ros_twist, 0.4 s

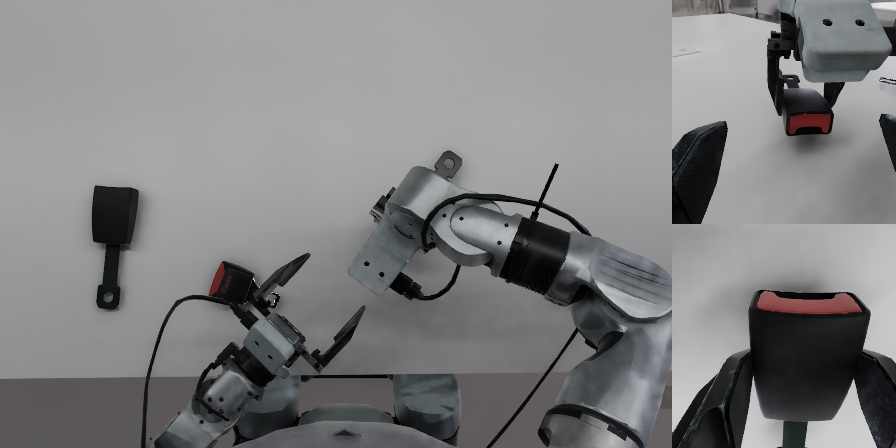R 246 -74 41, -3 3 -100, 60 80 0, 50. L 176 13 95, 72 -69 -6, -69 -72 5, 81. Camera 167 1 721, 13 1 -99, -1 -100 -1

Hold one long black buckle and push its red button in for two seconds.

right_twist: {linear: {x: -0.003, y: -0.004, z: -0.033}, angular: {x: 0.00, y: 0.00, z: 0.00}}
right_gripper: {position: 0.009}
left_twist: {linear: {x: 0.000, y: 0.000, z: 0.000}, angular: {x: 0.00, y: 0.00, z: 0.00}}
left_gripper: {position: 0.082}
